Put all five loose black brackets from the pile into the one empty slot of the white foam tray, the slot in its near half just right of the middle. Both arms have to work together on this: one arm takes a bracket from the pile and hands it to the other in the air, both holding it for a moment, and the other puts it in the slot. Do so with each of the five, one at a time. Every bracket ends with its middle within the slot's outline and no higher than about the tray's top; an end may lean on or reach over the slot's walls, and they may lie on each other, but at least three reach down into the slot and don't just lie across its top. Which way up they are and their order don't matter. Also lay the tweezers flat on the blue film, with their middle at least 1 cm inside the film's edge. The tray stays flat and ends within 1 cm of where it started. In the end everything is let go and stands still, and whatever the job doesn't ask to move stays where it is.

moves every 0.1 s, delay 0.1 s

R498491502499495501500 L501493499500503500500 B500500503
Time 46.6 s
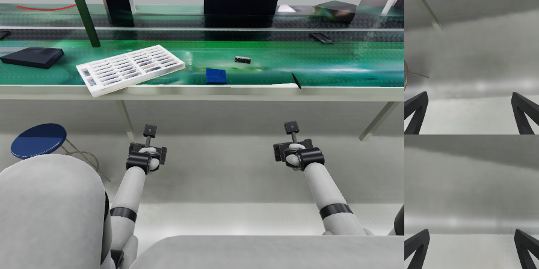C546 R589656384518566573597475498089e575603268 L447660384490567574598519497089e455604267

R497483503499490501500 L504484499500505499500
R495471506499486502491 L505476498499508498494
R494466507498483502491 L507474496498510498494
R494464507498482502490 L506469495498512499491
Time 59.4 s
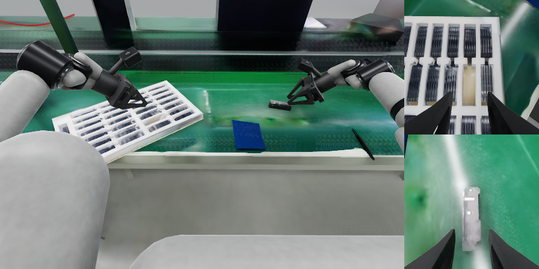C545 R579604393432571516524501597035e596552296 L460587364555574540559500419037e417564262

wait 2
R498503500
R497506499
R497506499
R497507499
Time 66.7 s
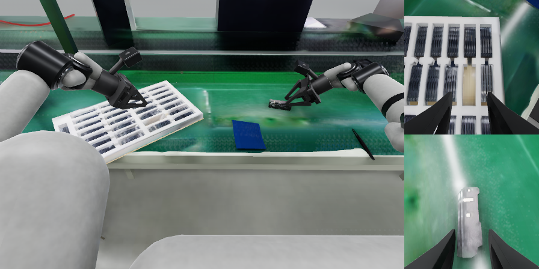C545 R578607394432571517524500597034e592550299 L460587364555574540559500419037e417564262

R500500500500500500479
R500500500500500500489
hold
R500500500500500500495
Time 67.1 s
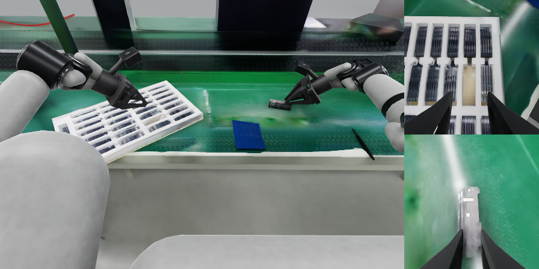C545 R578607394432571517524500597018e592550299 L460587364555574540559500419037e417564262

R500500500500500500495
R500500500500500500505
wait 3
R499494500 L507501502501502499500
R499488500 L514501504501504498500
R491482498500497500500 L523501507501506497500
R484478498501495499500 L528501509502507497500
R473483496501492499500 L532499510502508496500
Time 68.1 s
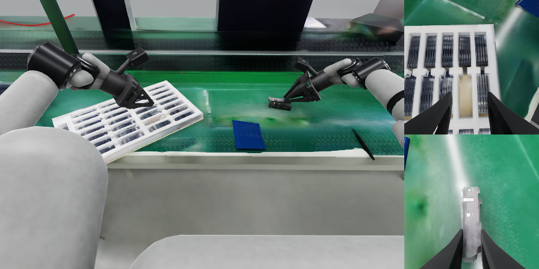C545 R575603393431571514521501598018e593548298 L466587366559572537554499416037e419564265

R468490494500491500500 L532499510502509496500
R470496493499492500500 L527498509502508496500
R469497493499492500500 L528498509502507496500
R464495492499491500500 L531500509502508496500
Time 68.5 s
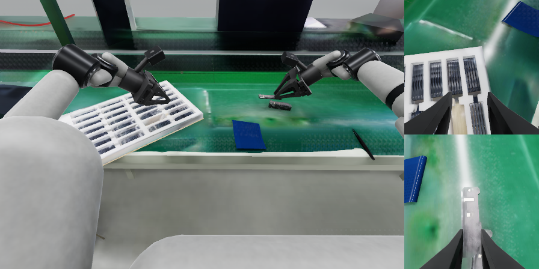C545 R564599391431572507510500599018e594547297 L478587370566568532545499411037e423565271

R462494492499490501500 L533501508502509496500
R462493492500490501500 L531500509502508496500
R463495491500490500500 L531500509502508496500
R463495491499490500500 L530500508501508497500
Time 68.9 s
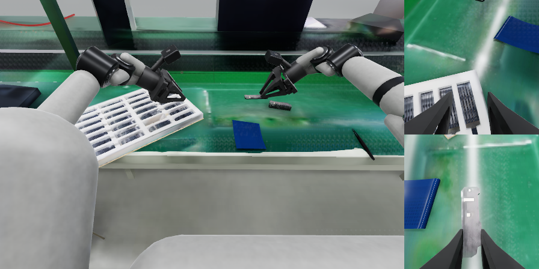C545 R551597389430572499498500600018e591546299 L490588374573563527535499406037e428567277

R463495492499492500500e488494506 L529501507501507497500
R462496492500493500500e490494505 L528501508502506497500
R468495494500495501500 L525503505501506497500
R473497495500497500500 L522505504500505498500
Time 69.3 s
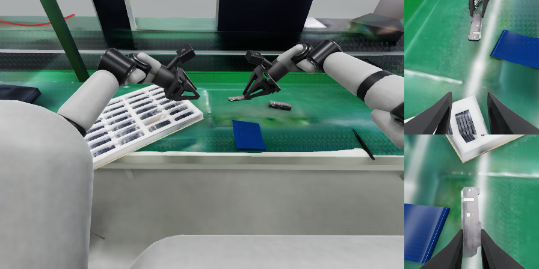C545 R537596385431572490486501599018e587545301 L500589377578559521527499404037e434568282

R474499494 L519506504501503499500
R475499494500498500500 L518505503
R481499496 L515507502500502499500
R488499498 L512507503
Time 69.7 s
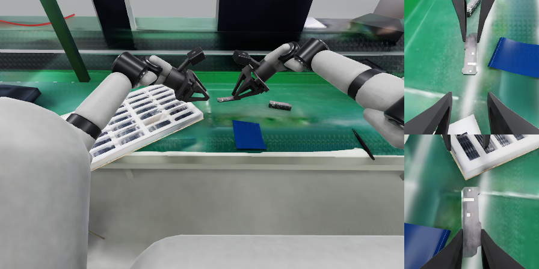C545 R528595383432572488483500599018e585545301 L507591379580558518523499403037e438570285

R490500497 L511507502
R490500497 L510505501
R493500498 L506503502
R496500499 L505504502
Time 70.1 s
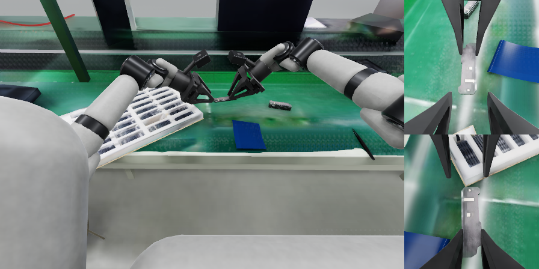C545 R525595383432572488483500599018e585545302 L511593379580557517522498402037e441571287

R497500499 L506505502
R498500499 L508506502
R498500499e498494501 L507506502
R498500499e498494501 L505504501
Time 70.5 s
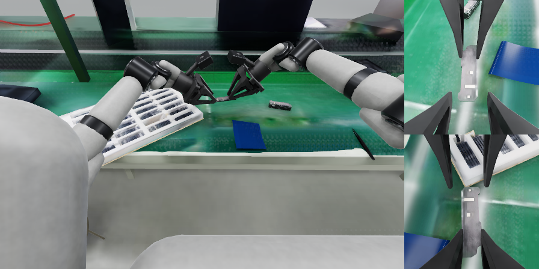C545 R524595382432572488483500599018e585545302 L512594380580557517522498402037e442571287

L503502501
L501502501
L501502501
L501502501
L501502501
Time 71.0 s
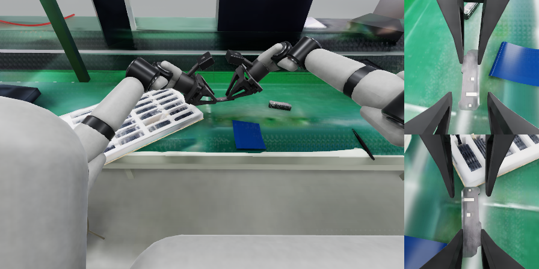C545 R523595382432572487483501598018e584544302 L513595380580557517522498402037e442571287

hold
hold
hold
L503501501
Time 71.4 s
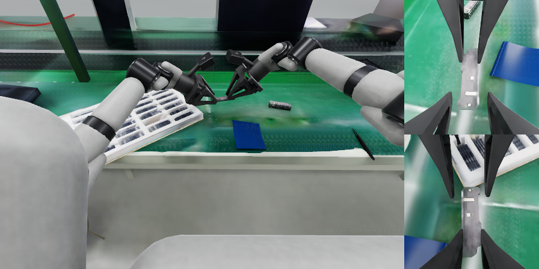C545 R523595382431572488483500599018e584544302 L513595380580557517522499402037e443571288

L506501502
L505500501
L502499501
hold
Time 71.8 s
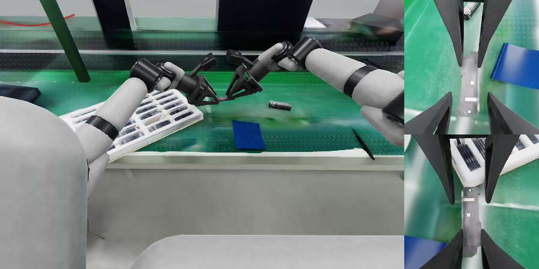C545 R523595382431572488483500599018e584544302 L515596381580557517522499402037e444572288

hold
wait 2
L500499500501501500476
L500499500501501500476
L499500500500500500489
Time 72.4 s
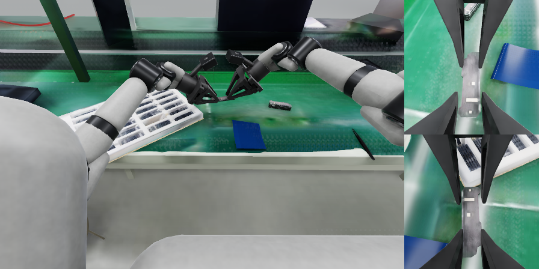C545 R523595382431572488483500599018e584544302 L515595381580557517521500402021e444572288

L499500500500500500495
L499500499499500500495
L499500500500500500495
L500500500500500500505
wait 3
R500500500499500500517
R500500500499500500517
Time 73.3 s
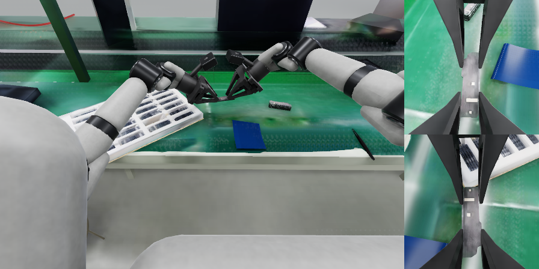C545 R523595382431572488483501599021e584544302 L515595381580557517521500402018e444572288

R500500500500500500511
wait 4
R506496501 L493499499
R512492502 L486498497
R521489504500501500500 L475498494500498501500
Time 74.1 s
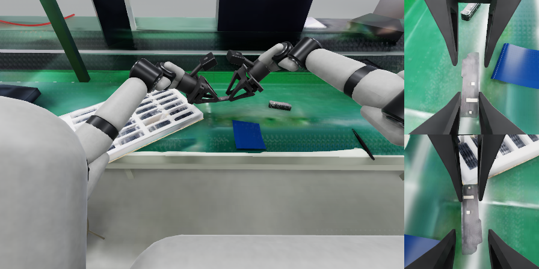C545 R524595382432572488483501599034e584543302 L514595381580557518522500402018e443571288

R530486507500503501500 L468497492499496501500
R538493508500506500500 L465501490498493502500
R539501507500508500500 L463503489497492503500
R534504507500507500500 L467502490498492503500
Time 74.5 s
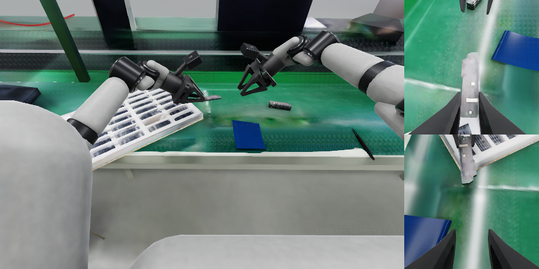C545 R535591385431572491488501599034e588542300 L502593378578559522527500404018e436571282

R534504508500507500500 L466502491498491504500
R536507507500508500500 L466502489498491503500
R539508507500509500500 L464502489498491503500
R527506504500506500500 L478504493498494503500
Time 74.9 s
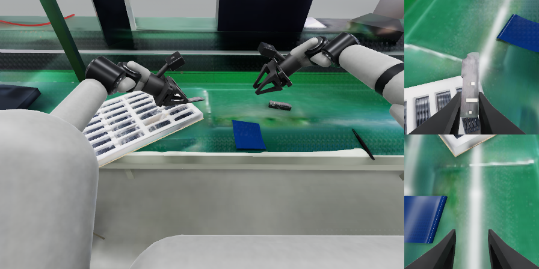C545 R548592388430572498497501600034e591541299 L488593374572563530539499408018e429570275

R525506505500505500500 L479504492498495503500
R529505507501506501500 L472500491499493502500
R536507507500508500500 L463501490499490504500
R523508503499505500500 L477505493498494503500
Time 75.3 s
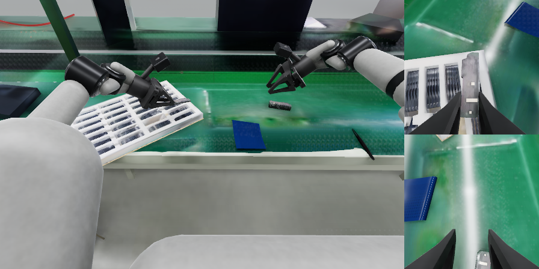C545 R559593391430571505507499600034e593542298 L478592371566566535547500412018e424569270

R524507503499505500500 L481505491498495502500
R527507504500506500500 L475502491498493502500
R527508504499506500500 L472503491498493503500
R516507501499503500500 L484504494498496501500
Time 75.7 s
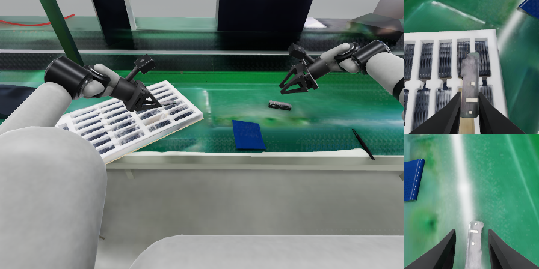C545 R571595394431571512516499599034e593542299 L468593368560569539555500416018e421568265

R507510500499501500500 L491509495499497501500
R505513500500500500500 L492511495
R506514500499501501500 L490512495499497501500
R506515498499501501500 L492509497
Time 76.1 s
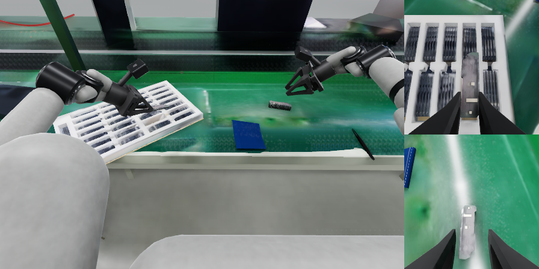C545 R576597395432571514519499598034e591543300 L463596366557571541558500419018e419568262

R502511498 L496505498
R499509499 L498505499
R499508499 L499506500
R499510498 L499508499
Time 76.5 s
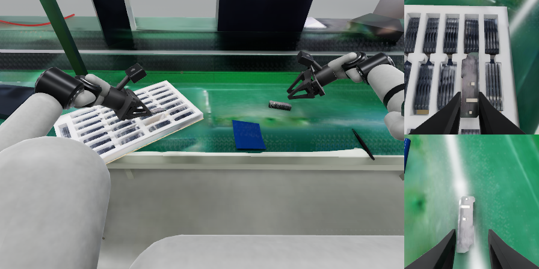C545 R578601395431571515521499598034e590546300 L461598366557571541559499419018e419569260

R499511498499500500500 L499508500
R498509499 L499509500
R498504500 L499506500
R498501500 L500504499
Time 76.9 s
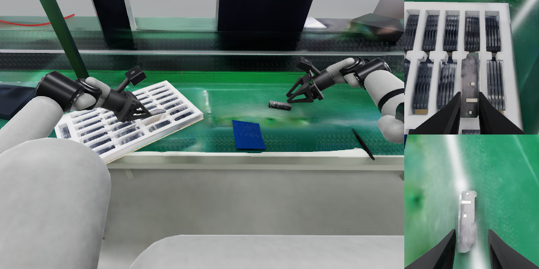C545 R578604394431571515521500598034e589549301 L461600366557571541559500419018e419570260

L500503500
L500502500
L500502500
L500502500
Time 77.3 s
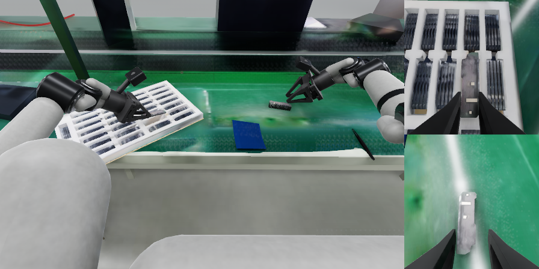C545 R578604394431571515521500598034e589549301 L461600366557571541559500419018e419570260

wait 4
R500503498 L500504499
R499505497 L500507499
R500506497 L500509499
R504503499 L500505500
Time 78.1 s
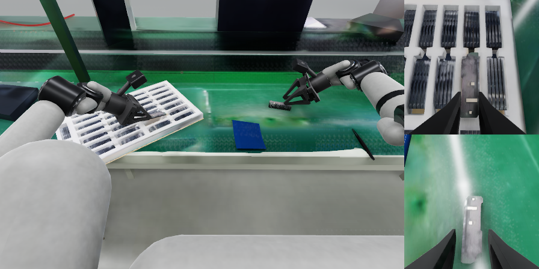C545 R576606393431571512519501598034e589549300 L461603365556571541559500419018e419571259

R506504500 L500505500
R505504501 L500506500
R502503500 L501505499
R500505499 L501503500
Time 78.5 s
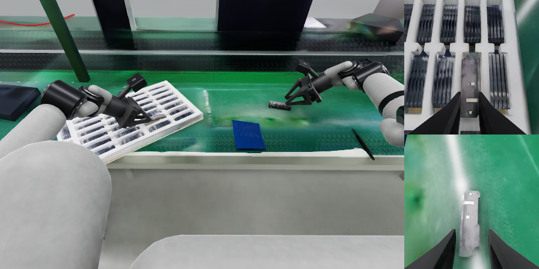C545 R577606393431571514520500598034e590549300 L460605365556572541559500419018e420571259

R501504500 L501501501
R502503500
R500503499
hold
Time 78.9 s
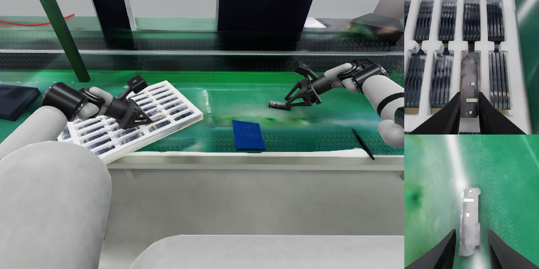C545 R578608393431571514521500598034e590550300 L461606365556572541559500419018e420572259

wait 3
R500501500
R500502500
R500502500
R500502500
hold
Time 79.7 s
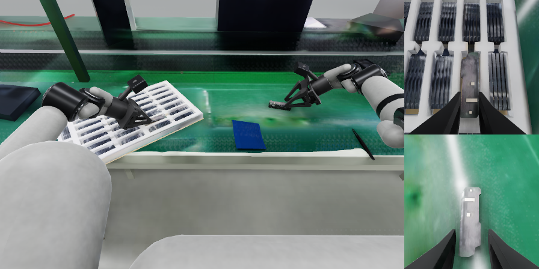C545 R578608393431571515521500598034e589550300 L461606365556572541559500419018e420572259

hold
hold
hold
R500500499500500500479 L500500500500499500514
R500500499500500500479 L500500500500499500514
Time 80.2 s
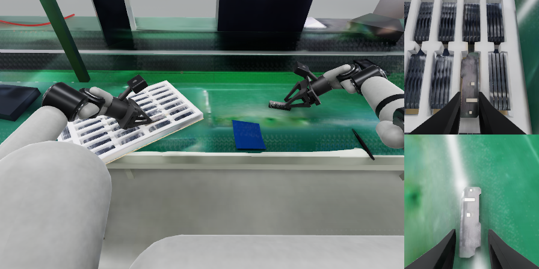C545 R577609393431571514520500598029e589551300 L461606365556572541559500420020e420572259

R501500501500500500490 L500500500500500500510
R502500501500500500495
R499501499500500500495
R497502498499499500495
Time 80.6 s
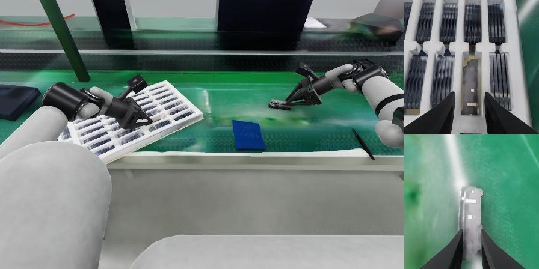C545 R578609393431571514521500598018e589551300 L461606366556571542560500420031e420572259

R502499501500501499505
R501499501
hold
R503500501
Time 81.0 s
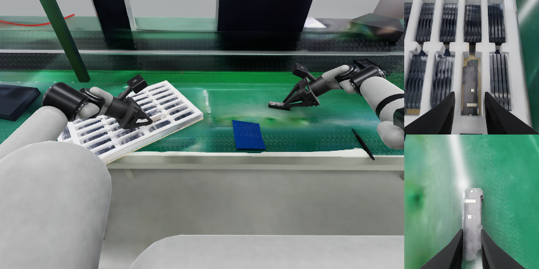C545 R577609392431572513519501598018e589550300 L461606366556571542560500420031e420572259

R502500501
hold
hold
hold
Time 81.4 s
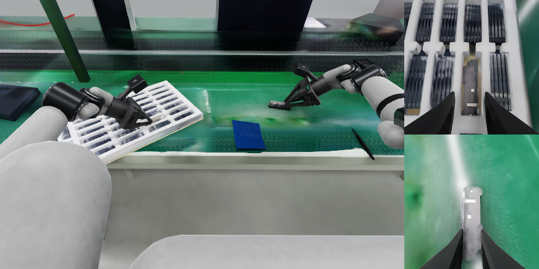C545 R578609393432572514520500598018e590550300 L461606366556571542560500420031e420572259

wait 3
R500494500 L500493500
R499487500 L501486500
R491479500501497500500 L509480503500502499500
R486475499502495500500 L519475505501505498500
R475480498502492500500 L528479507501508497500
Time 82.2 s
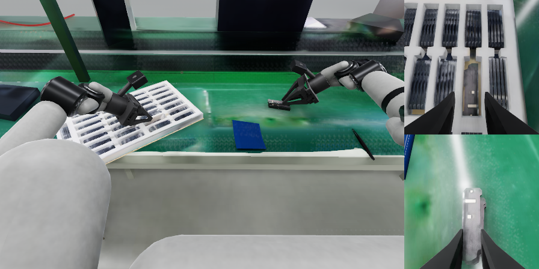C545 R574605392431571511517502599018e590546300 L462601366556572542559501419031e420571260

R469485497501491500500 L533485507501509496500
R469489497501491500500 L528489508501507496500
R467490496501490500500 L528488510502508496500
R464490494500490500500 L533489510502509496500
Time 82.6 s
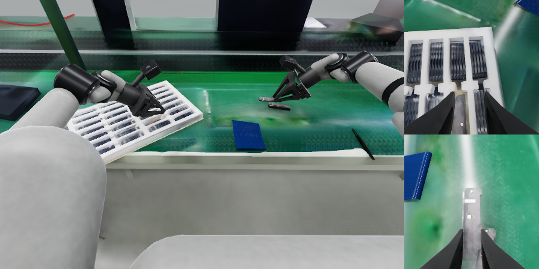C545 R564602390431572504507501600018e590543300 L473597369563569536550499414031e422569267

R462490494500490500500 L535489510502509496500
R461489495501489500500 L534487510503509496500
R462489494500489501500 L534488511503509496500
R462491493500489500500 L534489509502509496500
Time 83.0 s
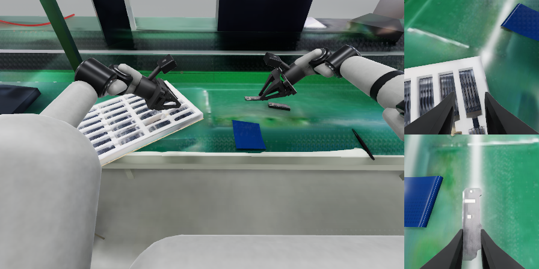C545 R550599388431572496495501600018e587542301 L486594373570565530540499408031e427569274

R462492492501490500500 L535490509502509496505
R461492492501491500500 L534491509502509496505
R467493494500494500500 L530492507501508496500
R468494494500495500500 L528495507501506497500
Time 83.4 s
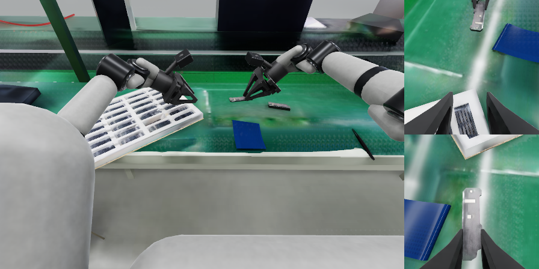C545 R537597385432572487483501599018e584542302 L498591377577560523529499404035e433569281

R471495495500497501500 L526499506501505498500
R476495496501498501500 L523500503501505498500
R482495497 L518501503501504499500
R487496498 L515503503
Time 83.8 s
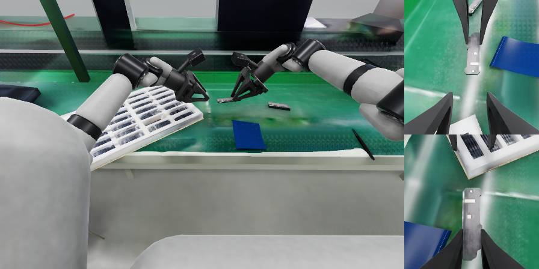C545 R527597383433572485480502598018e582542303 L507592379579558519524500403035e438570285

R490496499 L515504501
R490497498 L512503501
R492496499 L509502502
R495496500 L507502503
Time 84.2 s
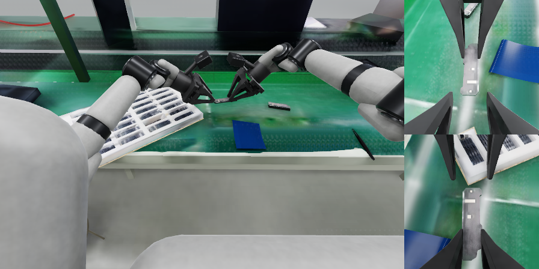C545 R525597382433572485480502598018e581542303 L511594380580558517522499402035e441571287

R497496500 L507502503
R497496500e496494501 L508503502
R498496500e496494501 L507502502
R498495501 L505500502
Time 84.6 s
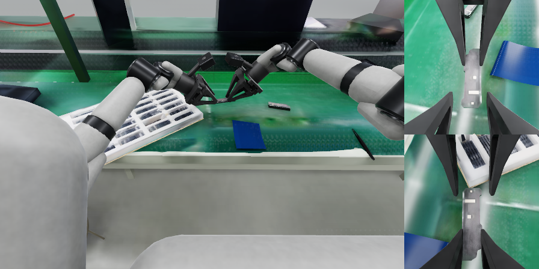C545 R523597382433572484479502598018e581541303 L514595380580558517522499402035e443571288

R499498501 L502500502
L502499501
L502499501
L502499501
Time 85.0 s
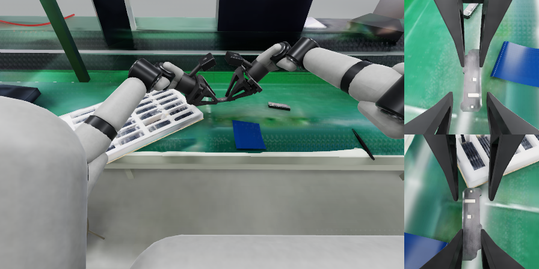C545 R523596382433572484479501598018e581541303 L514596380580558517522499402035e443571288

L502499501
hold
hold
hold
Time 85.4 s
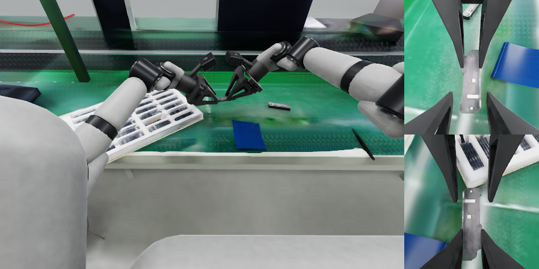C545 R523596382432572485479501598018e580541303 L514596381580558517522499402035e443571288

hold
L500500500500501499478
L500500500500501500478
L500500499499500500489
hold
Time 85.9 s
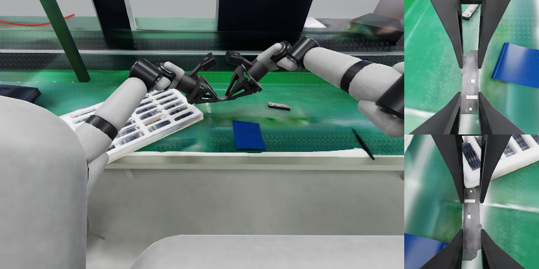C545 R523595383432572485479501598018e580541303 L515596381580557517521500402018e443571288

hold
hold
L499500500500500500506
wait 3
R500500499500499500517
R500500499500499500517
R500500500500500500511
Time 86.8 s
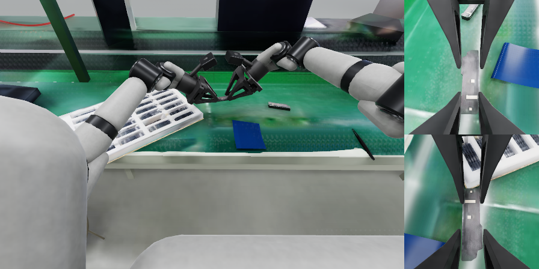C545 R523595383432572485479500598028e580541303 L515596381580557517521500402018e443571288

hold
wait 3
R507496501 L494499498
R512492502 L487498497
R522489505500502500500 L475497495500498501500
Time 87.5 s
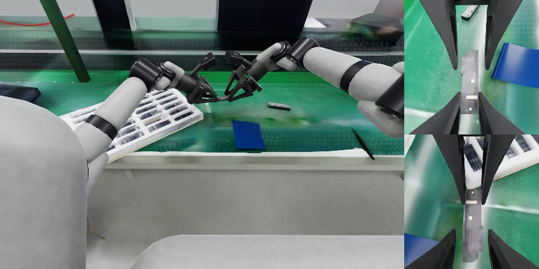C545 R523595382433572484478501598034e581540303 L514595381580558518521500402018e442571288

R531486508500504500500 L467499492499496501500
R537492509501507500500 L464500489498494502500
R537499508501509501500 L462503489497491504500
R534503507501509501500 L466503491498491504500
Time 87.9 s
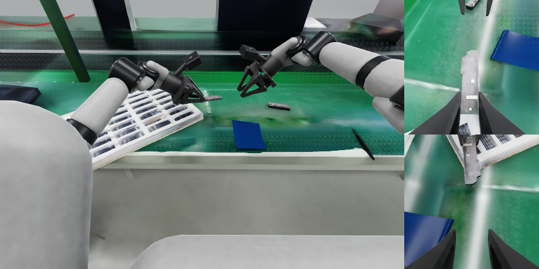C545 R535592384432572488484502599034e584538302 L502594377577560522527500404018e435570282

R533505507501509500500 L466502491498492503500
R533505507501509500500 L465502490498492503500
R536504508501510501500 L462503490498491504500
R523502506501507501500 L477503493498494503500
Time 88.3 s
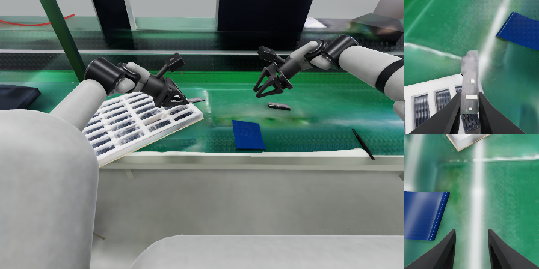C545 R548594387431572496496501600034e590538299 L488593374572564529538499407018e428569275

R525504506501507501500 L478503493498494503500
R530504507501508501500 L472500491499492503500
R535506508501510501500 L463501490498491504500
R525505506500507500500 L476505493498494503500
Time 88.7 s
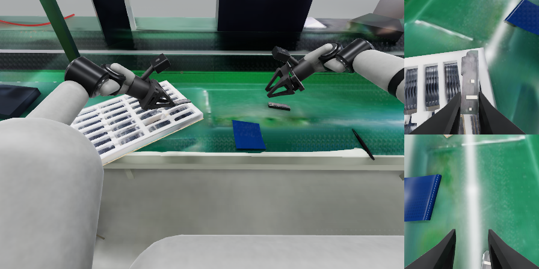C545 R559595389430572503506501600034e592539298 L477593371566567534547500412018e423568269

R525505505501507500500 L479505493498495502500
R526505506501507500500 L475501492499494502500
R527506506501507500500 L471502492499492503500
R519505503500505500500 L484504494498495502500
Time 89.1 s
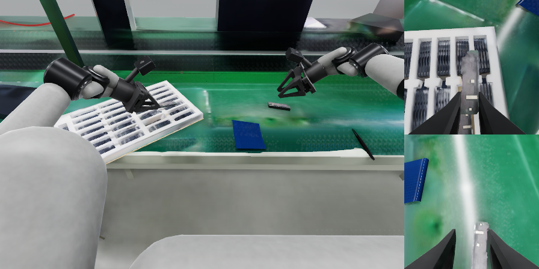C545 R570597391431571511516501599034e593540298 L467593368560570539554500416018e420567264

R510508502500503500500 L491510494498498501500
R508511503 L491510496499498501500
R508513502501502500500 L490512496499497501500
R504513500500502501500 L492508498
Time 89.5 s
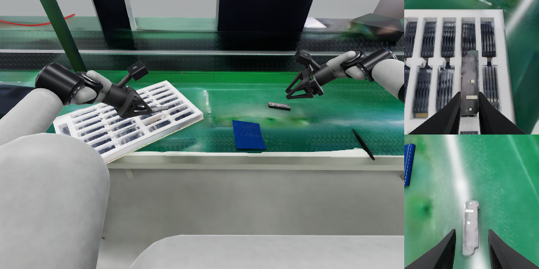C545 R576600393432572515521500598034e593541298 L462597366557572539558499418018e419567261

R503507501 L495504499
R502506501 L498504500
R500506501 L499505500
R499509500 L499507500
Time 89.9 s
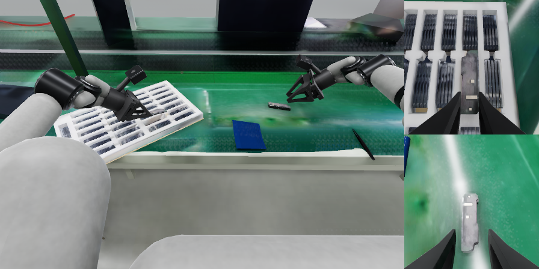C545 R577603393432572516523500597034e592543299 L461599365557572540558499419018e418568260

R500510500 L498508500500499501500
R500508500 L498508501
R499505500 L499506500
R499502500 L499504500
